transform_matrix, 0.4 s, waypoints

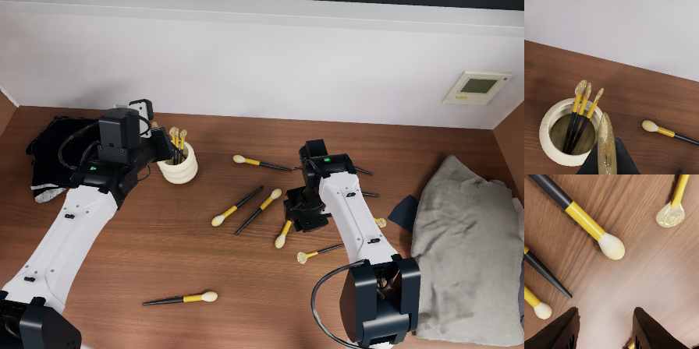R 353 -124 124, -10 26 -96, -90 -43 -2, 33. L 499 193 256, 79 -11 -60, 8 -96 28, 6. Camera 65 -45 903, 47 0 -88, 5 -100 2
right matrix: 0.415 -0.904 -0.100 0.353 -0.867 -0.426 0.258 -0.124 -0.276 -0.020 -0.961 0.124; gripper: 0.033
left matrix: 0.602 0.080 0.794 0.499 0.271 -0.957 -0.108 0.193 0.751 0.280 -0.598 0.256; gripper: 0.006

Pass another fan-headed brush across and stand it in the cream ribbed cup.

right matrix: 0.394 -0.917 -0.052 0.338 -0.908 -0.398 0.134 -0.191 -0.144 -0.006 -0.990 0.104; gripper: 0.034
left matrix: 0.716 -0.096 0.691 0.543 -0.036 -0.994 -0.101 0.195 0.697 0.047 -0.716 0.258; gripper: 0.000
